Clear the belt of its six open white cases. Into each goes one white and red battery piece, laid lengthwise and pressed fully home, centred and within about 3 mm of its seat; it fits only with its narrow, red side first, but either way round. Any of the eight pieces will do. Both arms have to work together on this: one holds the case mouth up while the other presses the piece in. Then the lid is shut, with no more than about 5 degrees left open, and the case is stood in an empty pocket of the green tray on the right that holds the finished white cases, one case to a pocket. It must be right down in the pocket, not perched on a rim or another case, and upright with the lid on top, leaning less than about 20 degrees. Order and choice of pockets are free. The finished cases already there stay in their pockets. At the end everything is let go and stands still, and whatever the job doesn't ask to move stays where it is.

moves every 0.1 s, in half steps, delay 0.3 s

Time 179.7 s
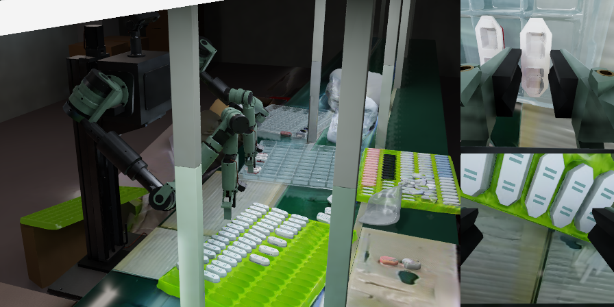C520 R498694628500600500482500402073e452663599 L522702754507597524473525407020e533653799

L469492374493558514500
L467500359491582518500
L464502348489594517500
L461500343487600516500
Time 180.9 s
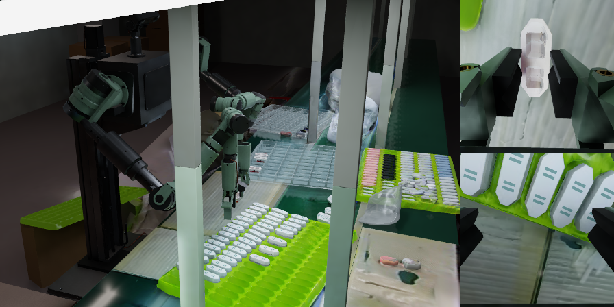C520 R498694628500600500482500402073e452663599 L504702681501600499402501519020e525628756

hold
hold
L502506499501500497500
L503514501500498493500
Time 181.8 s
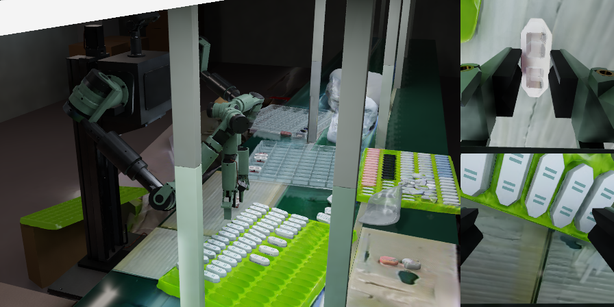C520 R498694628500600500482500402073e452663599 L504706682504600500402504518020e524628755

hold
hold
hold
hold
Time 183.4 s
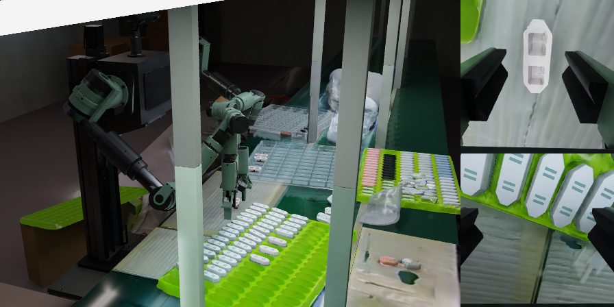C520 R498694628500600500482500402073e453663599 L505703681505600499402505519047e526625755

R510502580e524494544 L635492519503544483500
R515502617 L642496519505548482500
R515502632 L642498519508546483500
R514500630 L635498516508544483500
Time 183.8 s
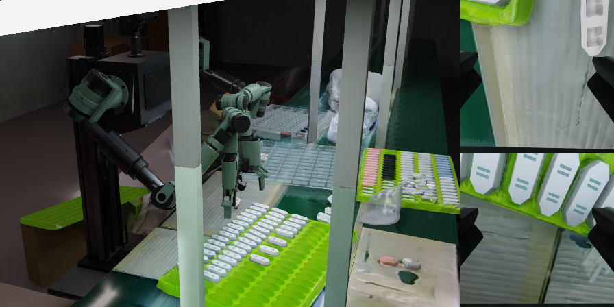C520 R499694634500600500482500402073e454663603 L522697684512599498410512543075e532617759

R515506634 L638500519508546483500
R515512639 L643500520511548483500
R512520605 L640504520512544482500
R508528569 L635506519512542482500
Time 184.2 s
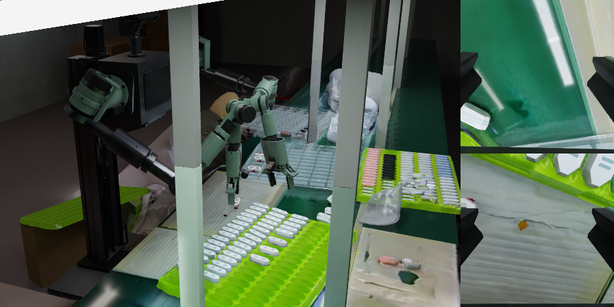C520 R502695665500600500482500402073e460661624 L555697688525597497439519577075e540612767

R503522534 L621520516512536485500
R499512510 L608532515512532485500
R500504500 L563528509507518493500
L526520502502504499500
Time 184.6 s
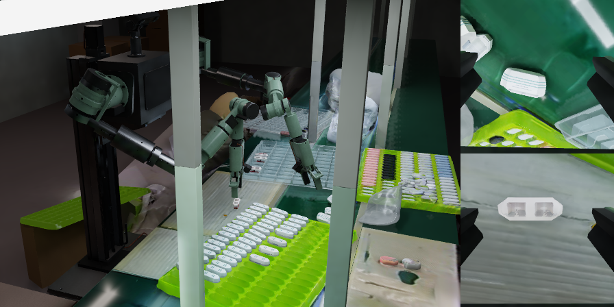C520 R505700682501600501483501401073e461660636 L586699692537593495470516594075e543611771

L509508499
hold
hold
hold
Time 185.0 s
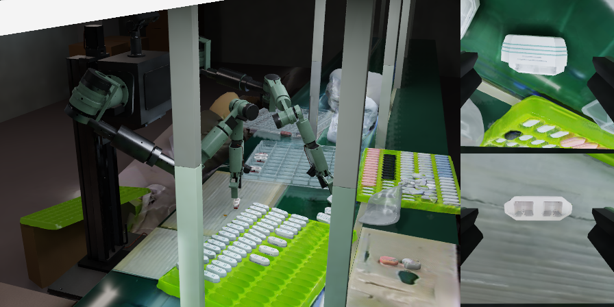C520 R504700682500600501483501401073e460660637 L594703693539592495479514597075e542613771

R499516498 L508516497
R499530496 L517530496501502497500
R499532496499500498500 L519536497
R499530498 L519540497
R500522500498500501495 L513532498
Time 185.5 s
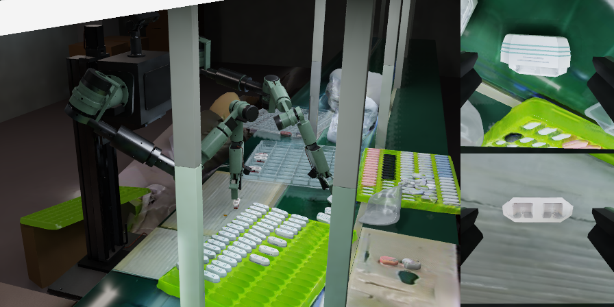C520 R504703681500600501482501402073e459662636 L596706692540592495480514597075e541615769

R500514500498500501495 L506524498
R500506500500500500495 L503512498500500500495
R500500500500500500491 L500504500500500500495
R500500500500500500491 L500500500500500500495
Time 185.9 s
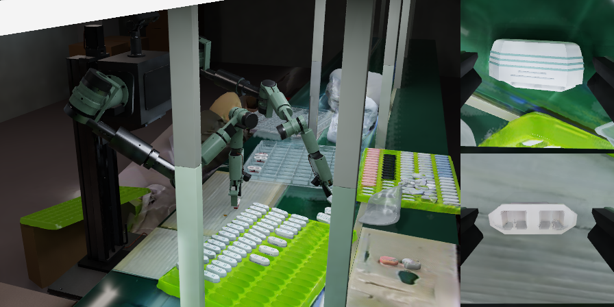C520 R504708681500600499482500402072e457664635 L599713692540591495480514597075e538618767

R498500501500500500491 L500500500500500500491
R500500500500500500491 L500500500500500500491
R501500502502500499491 L500500500500500500491
R500500500500500500491 L500500500500500500491
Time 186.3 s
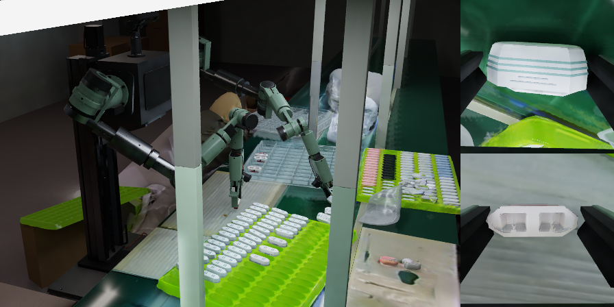C520 R504708681500600499482499402059e457664635 L600714692540591495480514597068e537619766

R500500500500500500491 L500500500498500501495
R500500500500500500495 L500500500500500500495
R500500500500500500495 L500500500500500500495
R500500500500500500495 L500500500500500500506
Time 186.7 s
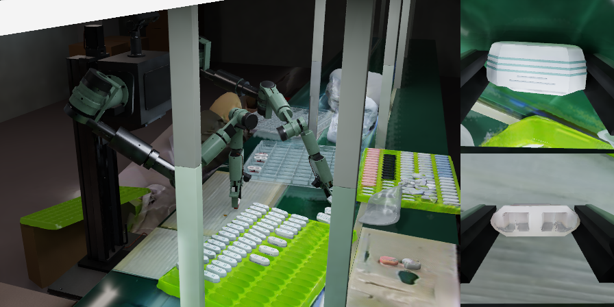C520 R504708681501600500482500402054e457664635 L600714692540591495480514597064e537619766

R500500500500500500506
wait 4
R498488501 L493494504
R498474501 L485486510
R500454486501510502500 L458488530
R502438470503518501500 L431494548
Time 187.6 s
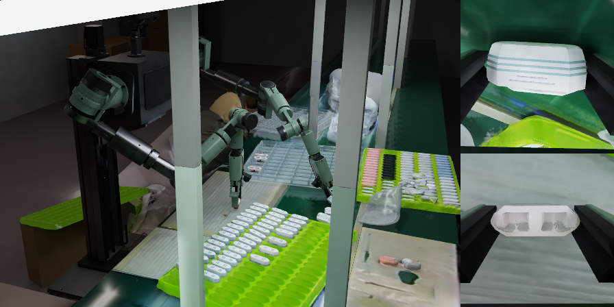C520 R504708681501600499482500402054e458663635 L599713692540591495480514597064e539619769

R505454442502532499500 L425498554
R505476417500544500500 L428500555
R502484417498544501500 L429502552
R502486424500540500500 L428504550
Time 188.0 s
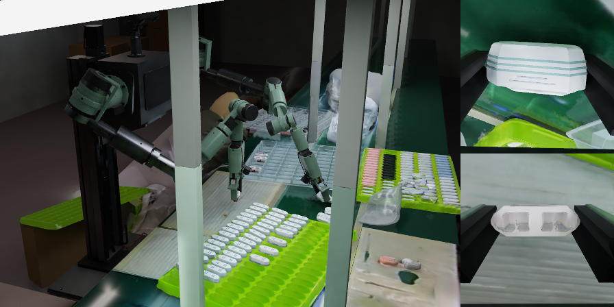C520 R505697675501600501468501405054e460661633 L586712700540591495480514597064e545618779

R502494456500522500500 L458508530
R500500486500508500500 L486512512
L495508503
Re503496491
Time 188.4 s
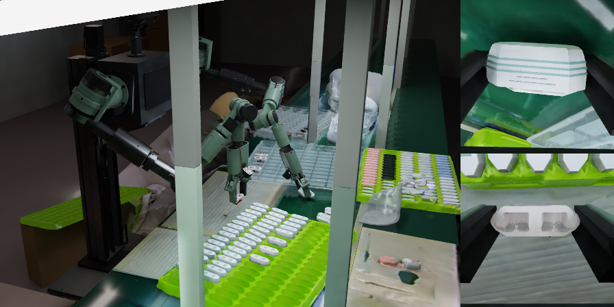C520 R505694660501600500445501417054e460662627 L572712709540592495480514597064e549619788

Re503496491
hold
hold
hold
